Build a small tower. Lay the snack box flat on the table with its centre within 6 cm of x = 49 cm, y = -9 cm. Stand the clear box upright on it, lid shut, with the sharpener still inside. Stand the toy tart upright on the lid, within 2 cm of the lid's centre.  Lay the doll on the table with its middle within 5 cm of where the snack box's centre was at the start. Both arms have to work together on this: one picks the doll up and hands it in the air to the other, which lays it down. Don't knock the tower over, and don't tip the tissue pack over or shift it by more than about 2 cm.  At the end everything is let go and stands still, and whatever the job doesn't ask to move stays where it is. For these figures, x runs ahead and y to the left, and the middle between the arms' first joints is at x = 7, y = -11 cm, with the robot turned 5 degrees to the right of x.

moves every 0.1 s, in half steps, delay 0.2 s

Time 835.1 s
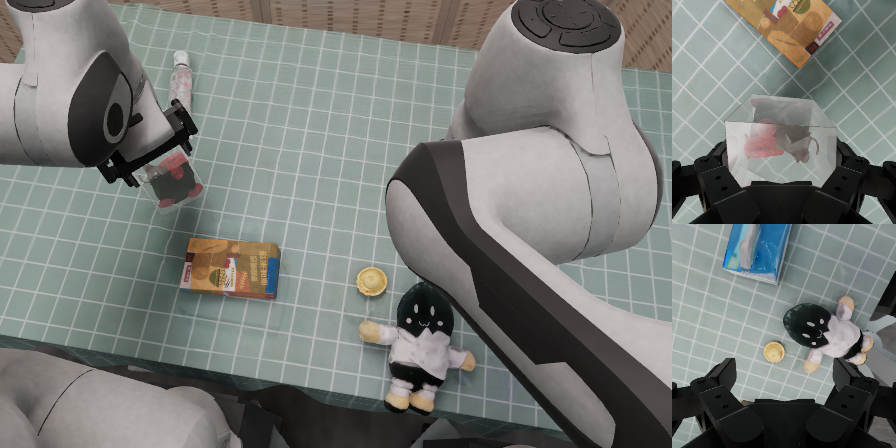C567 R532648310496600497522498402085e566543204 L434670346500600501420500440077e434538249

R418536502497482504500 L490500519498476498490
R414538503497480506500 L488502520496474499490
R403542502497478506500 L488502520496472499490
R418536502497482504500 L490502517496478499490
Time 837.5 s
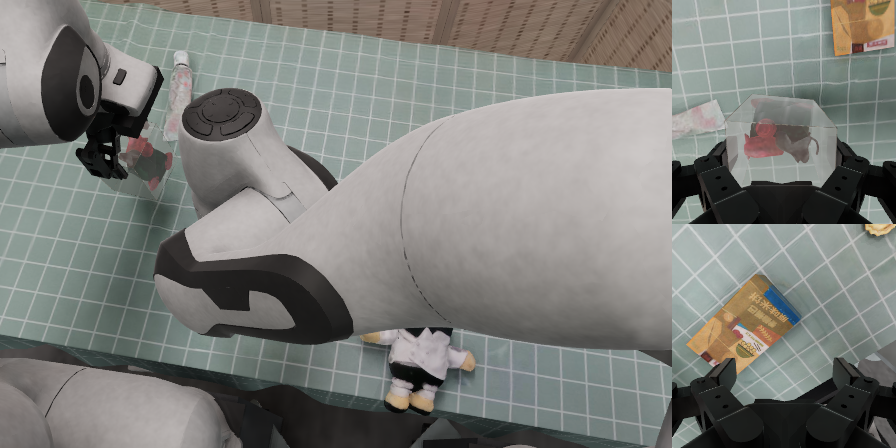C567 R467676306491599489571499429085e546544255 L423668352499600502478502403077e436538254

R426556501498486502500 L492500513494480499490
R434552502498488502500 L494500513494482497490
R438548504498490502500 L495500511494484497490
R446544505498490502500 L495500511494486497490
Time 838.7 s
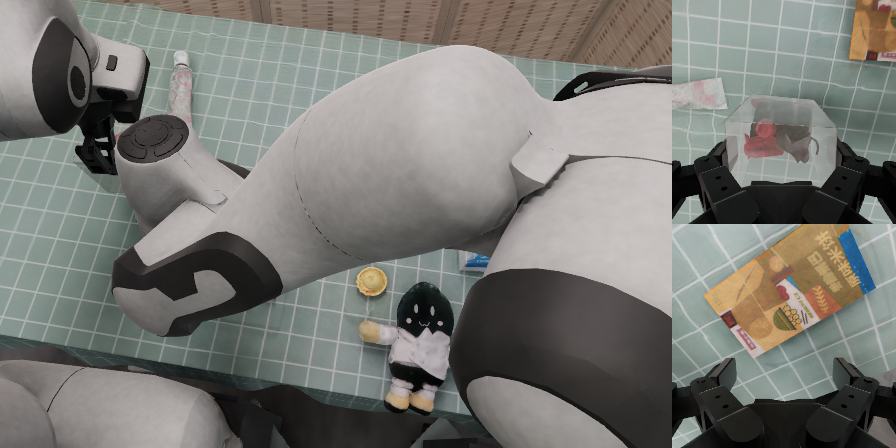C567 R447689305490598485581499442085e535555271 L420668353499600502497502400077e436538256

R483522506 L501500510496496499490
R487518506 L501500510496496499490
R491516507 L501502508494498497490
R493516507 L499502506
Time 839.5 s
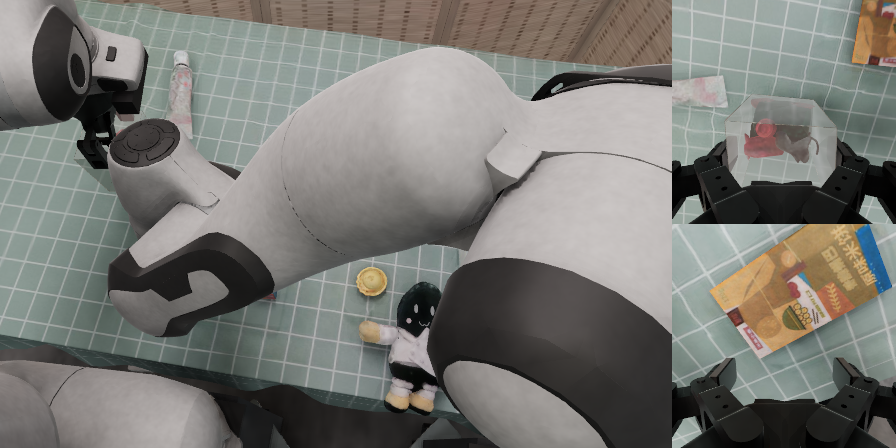C567 R445691306491599486582500443085e533557272 L420668354500600500501500400077e437538258

hold
hold
R502496502
R502496500
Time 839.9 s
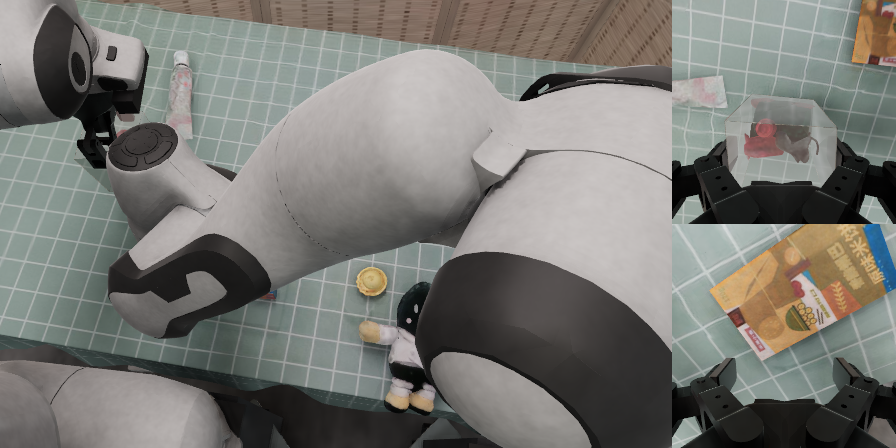C567 R444692306491599486582500443085e532558273 L420668354500600499500499400077e437538259

R502498500
R504498500
R504498500
R504498500
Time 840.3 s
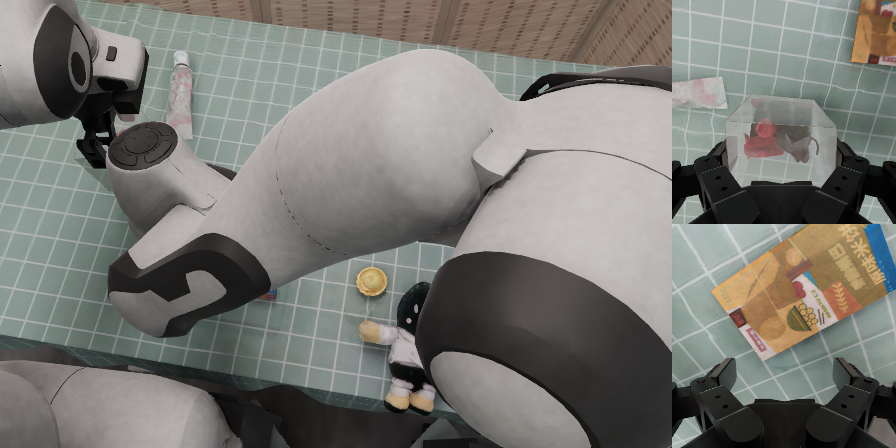C567 R444692306491599486582500443085e532558273 L420668354500600499499499400077e437538259

R504498498
R504498498
R500514500500498500500
R498532502
R498552502
R496566502
R501562508 L501502496
R504552514 L501502496
R509532521 L501502496
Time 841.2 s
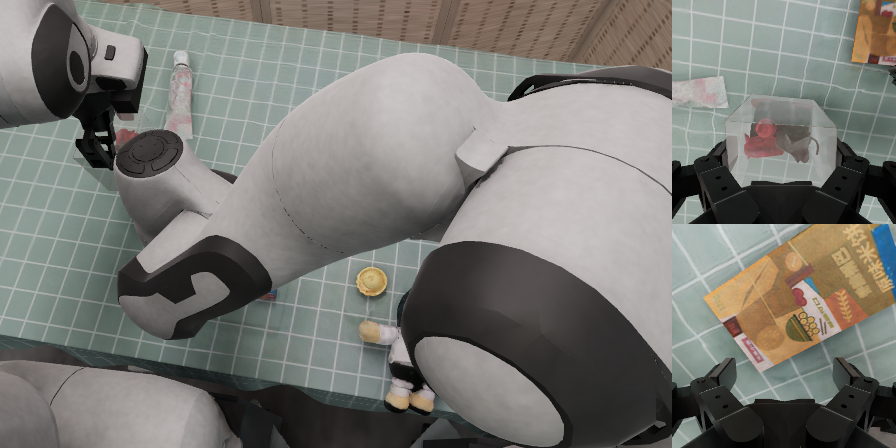C567 R445697306491599486583500444085e531560275 L420667354500600499500499400077e437538259

R513518527 L501502496
R528510535
R543506541
R563506551
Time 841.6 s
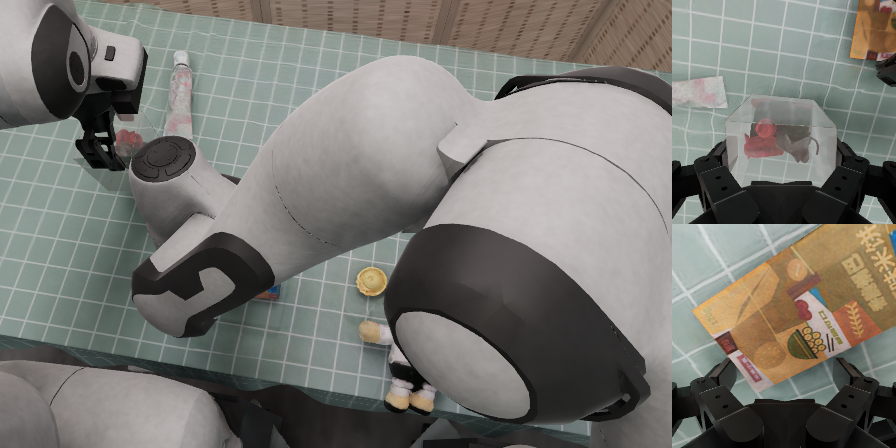C567 R447702308491599487582499443085e530562278 L420668354500600499500499400077e437538258

R579506555498494502500
R569504540498494502500
R573500535
R575496533
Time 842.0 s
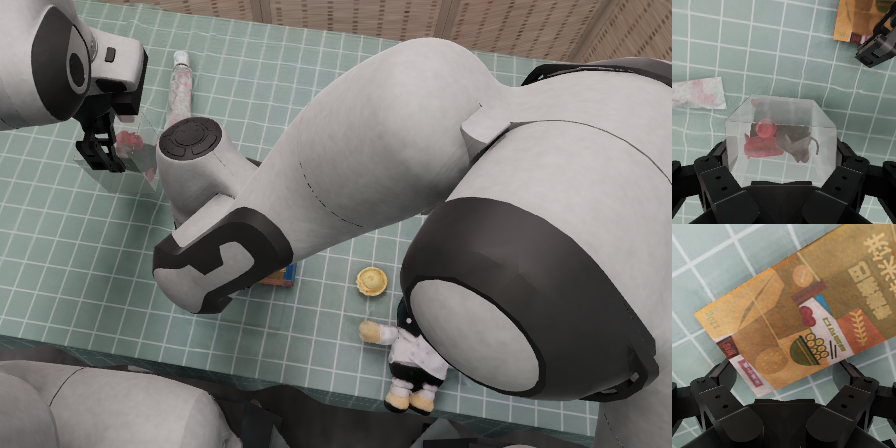C567 R454703316491599487582500443085e533562280 L420668354500600499500499400077e437538258

R559492523
R568490528
R574490531
R561490523
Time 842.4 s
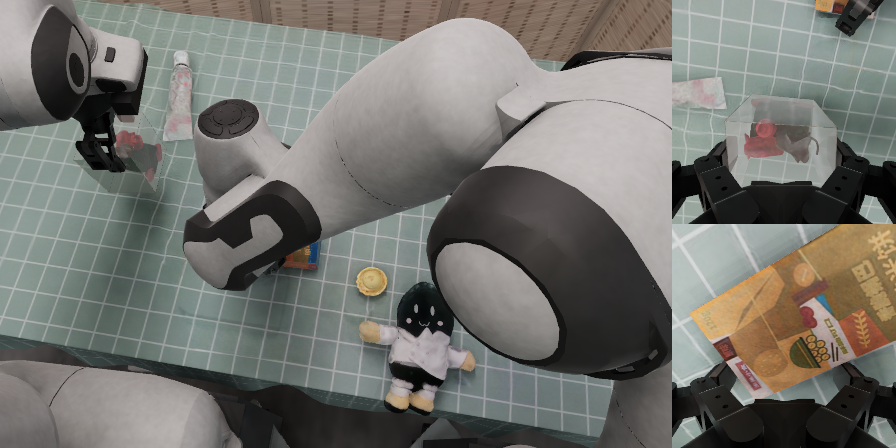C567 R463704322491599486582499443085e537562282 L420668354500600499500499400077e437538258

R568490528
R572490531
R559490523
R568490528
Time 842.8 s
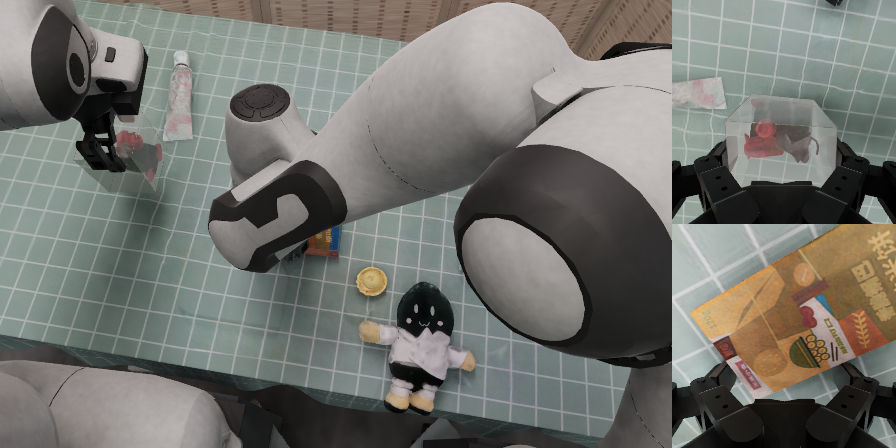C567 R472704328492599487583499444085e541561283 L420668354500600499500499400077e437538258

R574492531
R561492523
R563492522
R563490522
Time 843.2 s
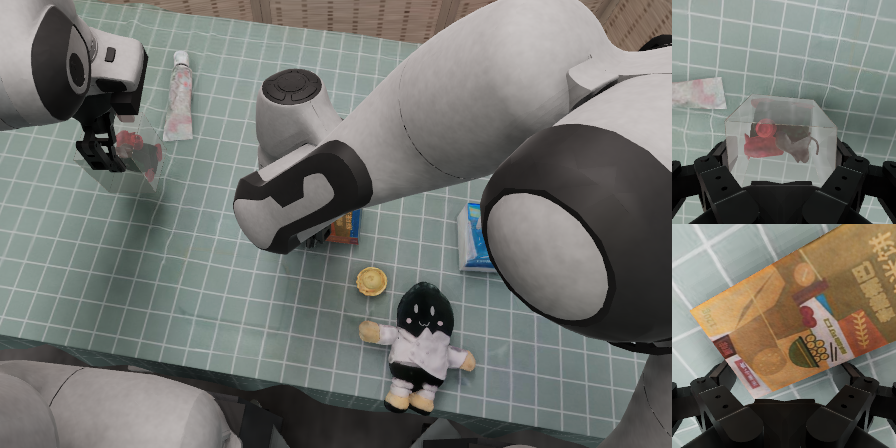C567 R481704334491599487583500444085e546560284 L420668354500600499500499400077e437538258

R559490519
R559488519
R552488514
R548488510
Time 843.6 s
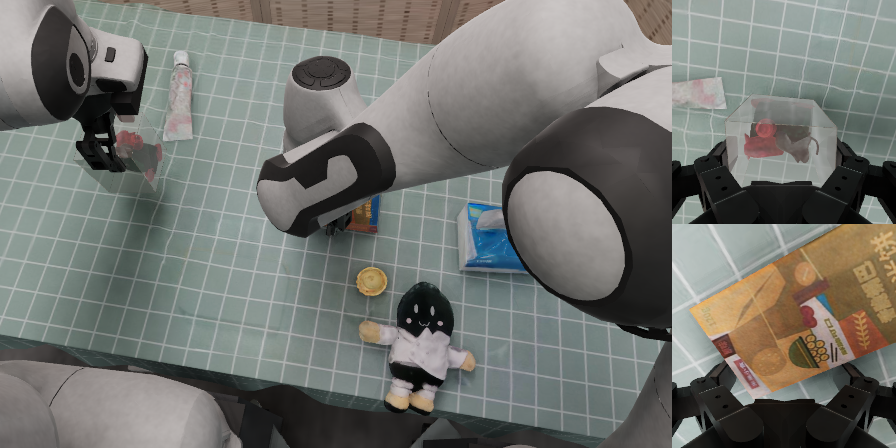C567 R489704339491599488583501444085e549560285 L420668354500600499500499400077e437538258

R534488500
R523490493494498501500
R510476481494498501500
R503464471494498501500
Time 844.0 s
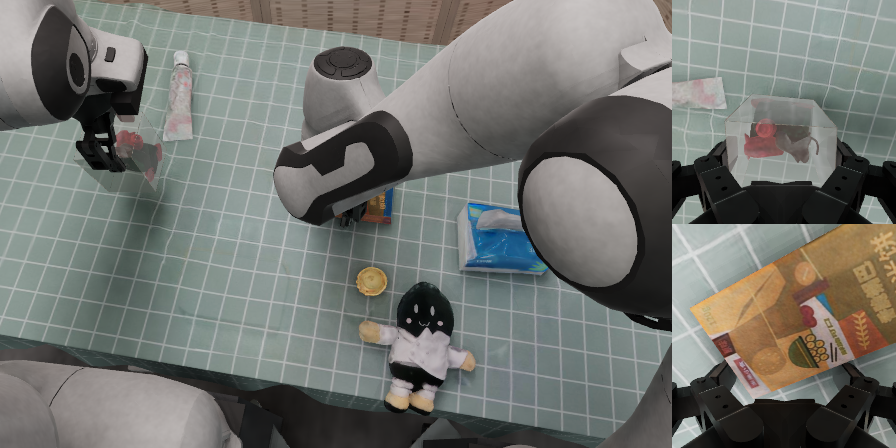C567 R494704343491599488582501443085e551560286 L420668354500600499500499400077e437538258

R500436470494498501500
R498412470494496501500
R501398472494496501500
R505394473494496501500
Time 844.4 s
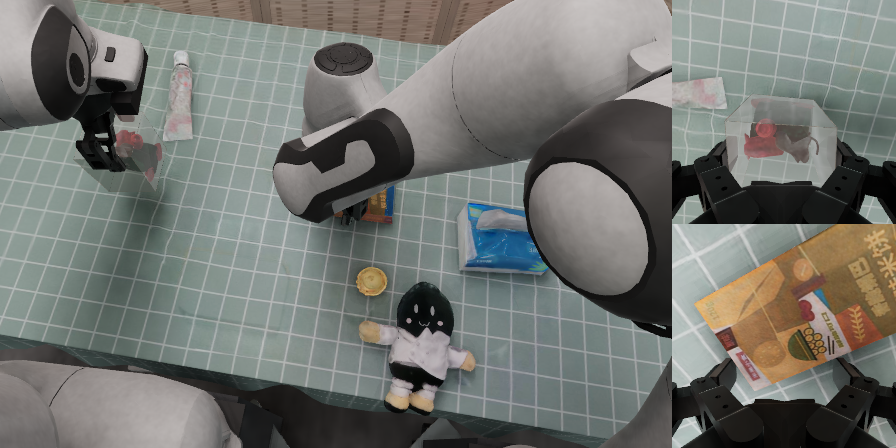C567 R494701342491599488582501443085e552558284 L420667354500600500500500400077e437538258

R509412473494498503500
R511432472494498503500
R511460472494496503500
R511480472494496503500
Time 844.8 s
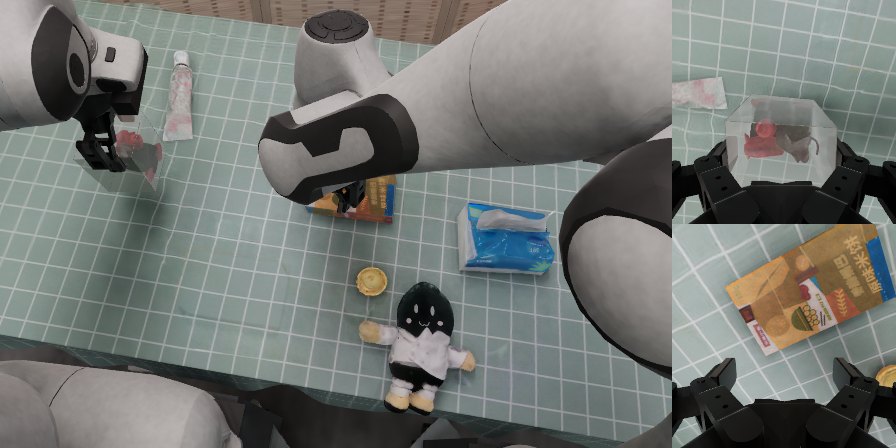C567 R493688342491599488582501443085e553552276 L420668354500600499500499400077e437538258

R507492475492496503500
R507494477492498503500
R505494479492498503500
R504492481492498503500
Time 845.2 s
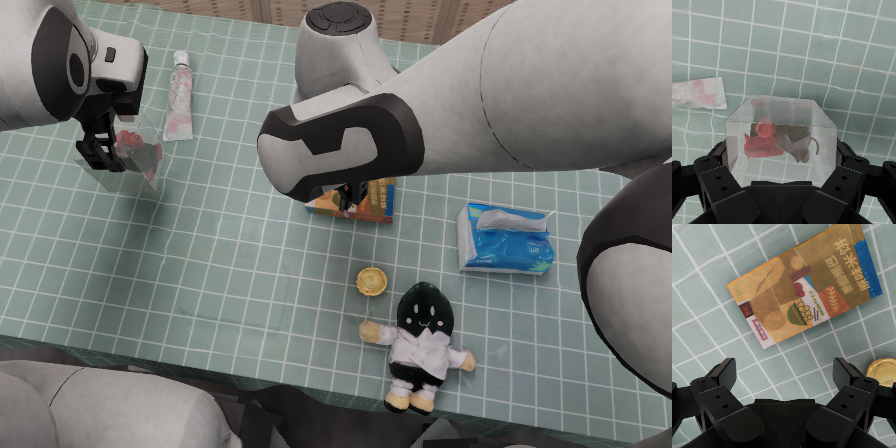C567 R493685341492599489582501443085e553550273 L420668354500600499499499400077e437538258

R504492483494498503500
R503492490
R501494494
R501496496
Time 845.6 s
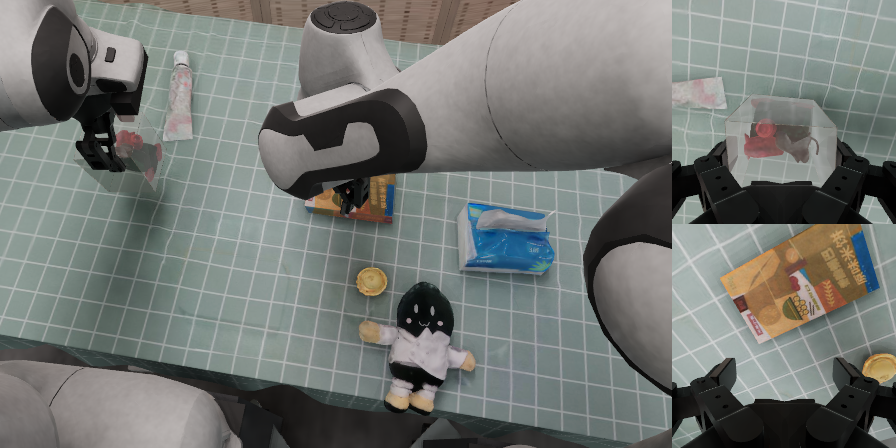C567 R494684339490599486583500444085e554550273 L420668354500600499499499400077e437538258

hold
hold
hold
hold
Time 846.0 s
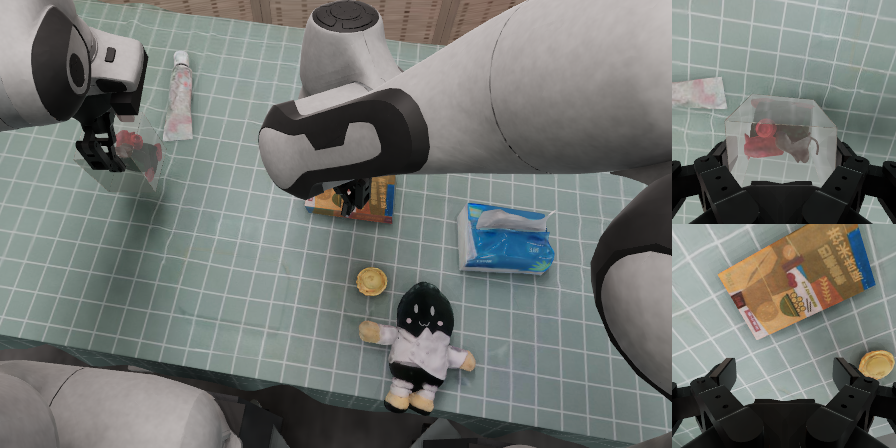C567 R494684339490598485583500444085e554549272 L420668354500600499499499400077e437538258

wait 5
R507498495500498500500
R515494488500496500500
R529486476500492502500 L522502501
R542478465500490502500 L542502501
R551472455502488502500 L570504499
R556468451502488500500 L592502497500500502490
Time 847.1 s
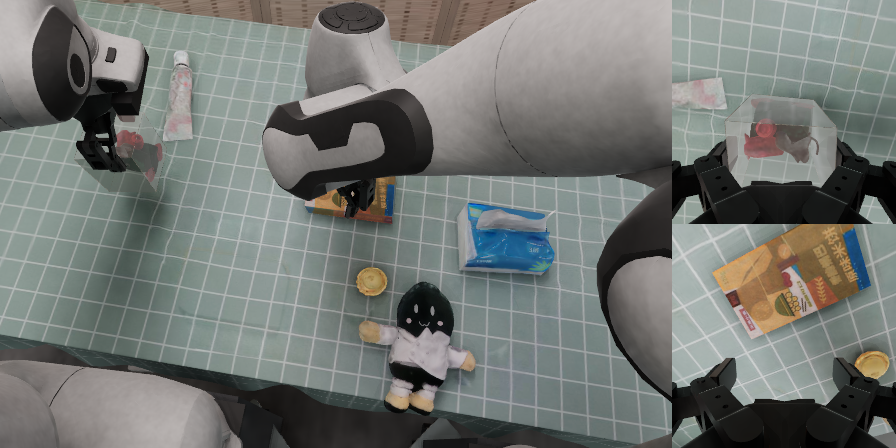C567 R496683337490598484584500446085e555548270 L421668354500600499499499400077e437538258

R556468451502488500500 L600502496
R554470451502488500500 L602500493
R555472453502488500500 L600496492
R555474453502488500500 L600496492502496498490
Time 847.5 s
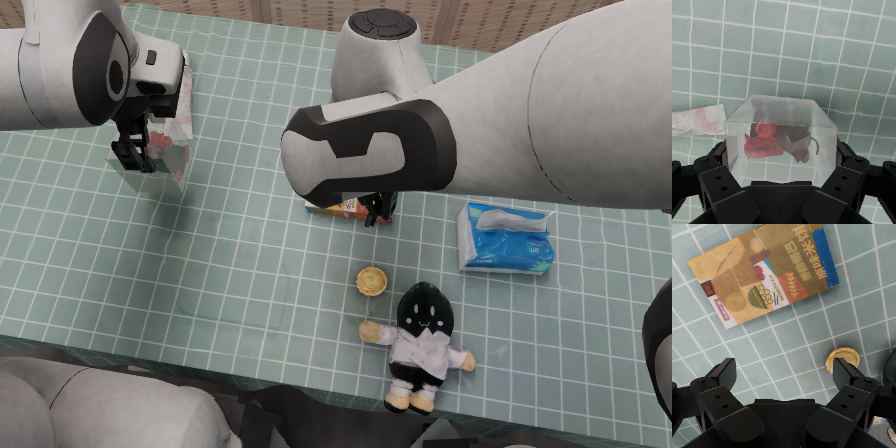C567 R503680331489598484587501451085e556544263 L433669354499600499497499400077e438538259

R542478463502490500500 L576494493
R542480463502490500500 L578494492
R544482462502490502500 L582494492501496496490
R547482458502488502500 L596496492
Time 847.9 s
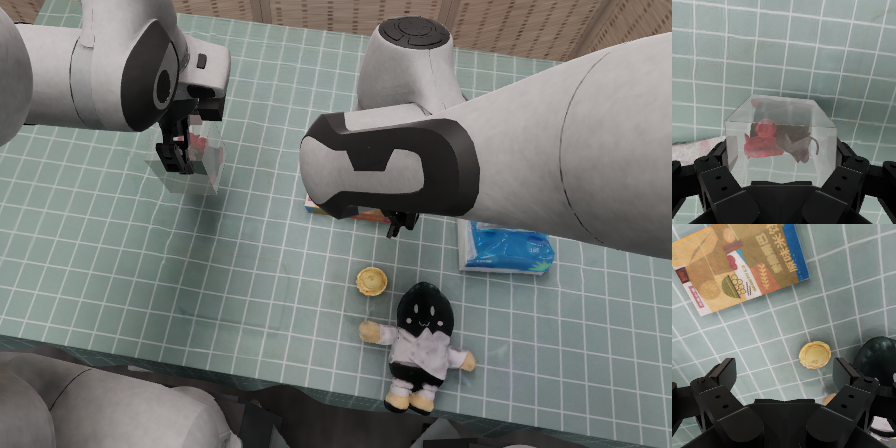C567 R510677326489598483590502456085e557541254 L446670354498600499495499400077e440538259

R540484467502490500500 L580496492
R544484466504490500500 L584498492
R546486464502488502500 L586500493
R554486461502486502500 L596500494500496498490
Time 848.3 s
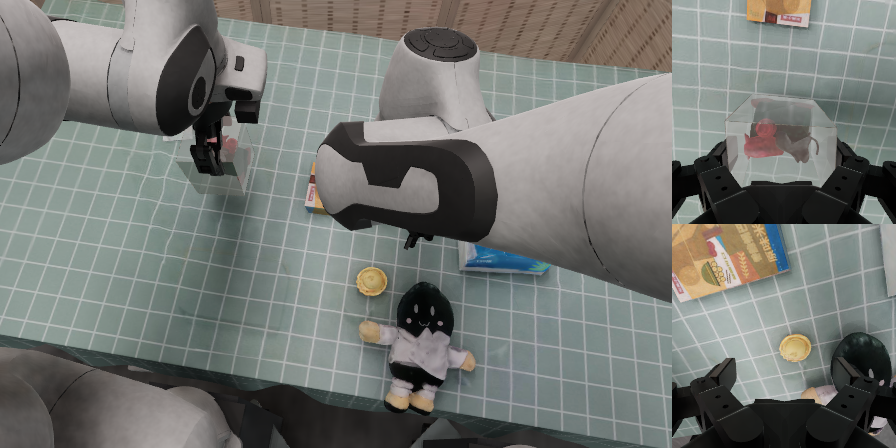C567 R516676320489598482592503460085e557540247 L458669353499600500494500400077e442538259

R544488468502490502500 L580502498
R546490468502490502500 L585502500
R548494466502488502500 L587502505498494496490
R552496463502486502500 L598502508498494496490
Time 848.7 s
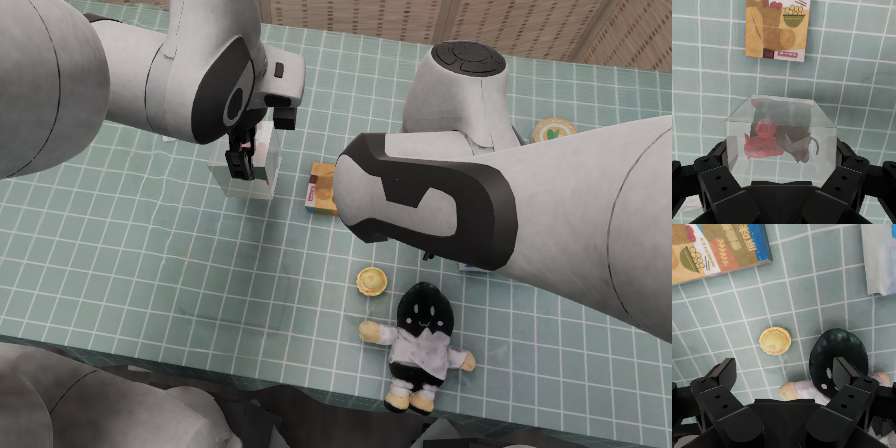C567 R522675315489598482594504466085e557539240 L469670351498600501493501400077e444538259

R543496471502490502500 L582500508
R541496471502490502500 L588502507
R541496471502490502500 L592502507498496498490
R544498466502490502500 L602502508
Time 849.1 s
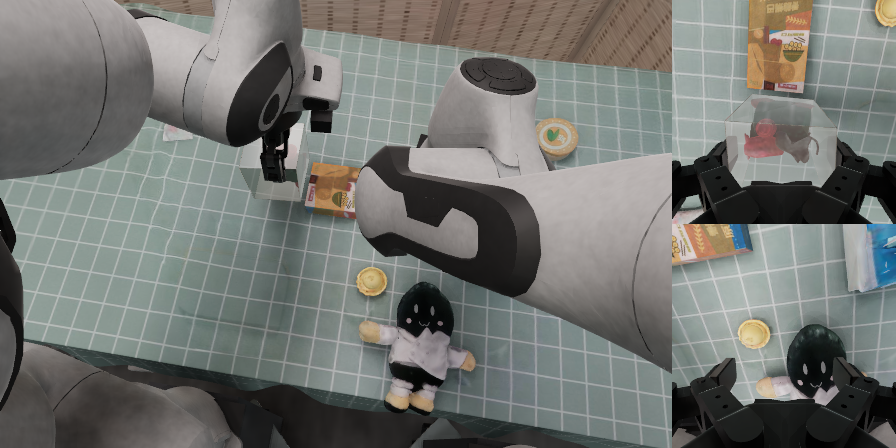C567 R528676310489598481596505471085e558538235 L481670351499600501493501400077e447538261

R535498474502492502500 L586502508
R531502474502492502500 L588506507
R526504479502492502500 L583508506496496499490
R524506481502492504500 L581510506496496499490
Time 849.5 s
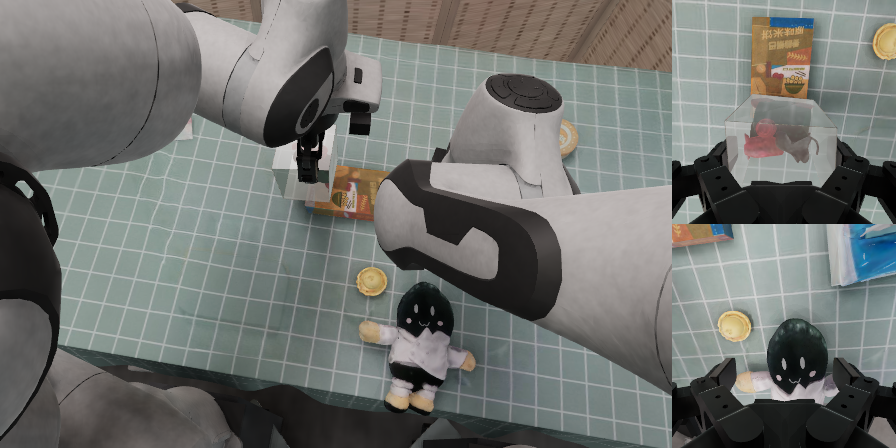C567 R534677306490598481597505476085e558538230 L493670350499600502492501400077e450539264

R517504488502494504500 L565508506496496499490
R513510492 L551516508496494499490
R509512495 L539522507498494498490
R506514497 L533524508498494498490
